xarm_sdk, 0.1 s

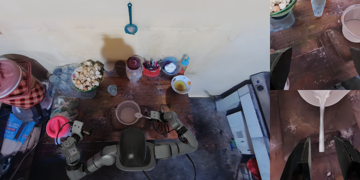R 222 -111 85, 15 69 -71, 99 -14 6, 31. L 164 282 249, 75 -28 -60, -36 -93 -1, 80. Camera 8 -3 1114, 38 -1 -92, -4 -100 -1
right.set_servo_cartesian([222.3, -110.8, 85.2, 174.9, -44.6, 85.3])
right.set_gripper_position(329)
left.set_servo_cartesian([164.1, 282.5, 249.0, -179.0, -52.9, -21.9])
left.set_gripper_position(850)

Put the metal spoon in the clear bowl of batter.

right.set_servo_cartesian([226.3, -96.5, 71.3, 174.8, -44.7, 85.4])
right.set_gripper_position(323)
